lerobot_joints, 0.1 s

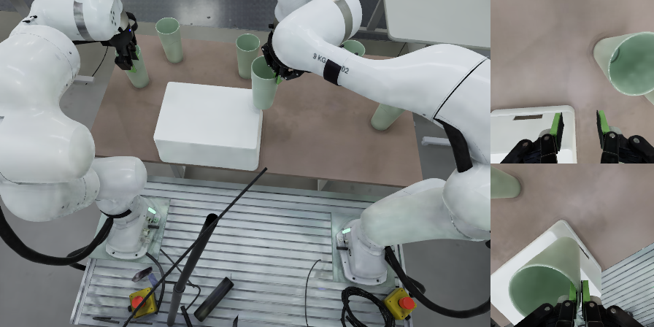R joints 30 -19 16 -116 5 103 82, 321 -45 307, 5 6 -100, -59 -80 -8, 4. L joints 13 -29 -10 -140 -5 117 -84, 423 425 199, 8 0 -100, 100 4 8, 42. Camera -270 2 974, 43 3 -90, 10 -100 2
{"right_j1.pos": 29.9, "right_j2.pos": -18.8, "right_j3.pos": 15.8, "right_j4.pos": -116.2, "right_j5.pos": 4.8, "right_j6.pos": 102.9, "right_j7.pos": 82.5, "right_grip.pos": 5, "left_j1.pos": 13.2, "left_j2.pos": -28.7, "left_j3.pos": -9.5, "left_j4.pos": -140.4, "left_j5.pos": -4.8, "left_j6.pos": 117.4, "left_j7.pos": -83.9, "left_grip.pos": 51}

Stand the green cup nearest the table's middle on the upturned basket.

{"right_j1.pos": 31.7, "right_j2.pos": -19.5, "right_j3.pos": 17.4, "right_j4.pos": -116.4, "right_j5.pos": 5.8, "right_j6.pos": 102.8, "right_j7.pos": 81.7, "right_grip.pos": 0, "left_j1.pos": 13.2, "left_j2.pos": -28.7, "left_j3.pos": -9.5, "left_j4.pos": -140.4, "left_j5.pos": -4.8, "left_j6.pos": 117.4, "left_j7.pos": -83.9, "left_grip.pos": 50}
